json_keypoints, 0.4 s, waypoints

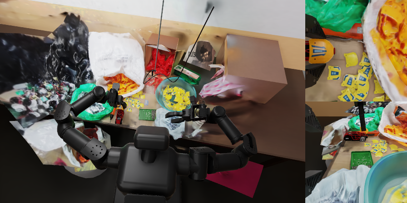R 352 -109 170, 1 81 -58, -1 -58 -81, 79. L 463 262 78, 14 0 -99, -1 -100 0, 52. Camera -183 -14 1336, 50 2 -87, 8 -100 2
{"right": {"points": [351.2, -206.8, 240.1, 352.5, -80.5, 210.3, 351.4, -138.2, 129.9]}, "left": {"points": [446.5, 261.8, 197.3, 462.8, 226.0, 78.3, 463.9, 297.7, 78.5]}}

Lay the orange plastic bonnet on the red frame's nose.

{"right": {"points": [351.2, -206.8, 240.2, 352.5, -80.3, 210.6, 351.5, -138.4, 129.7]}, "left": {"points": [447.4, 262.0, 186.2, 463.7, 231.5, 67.4, 464.6, 292.1, 67.4]}}
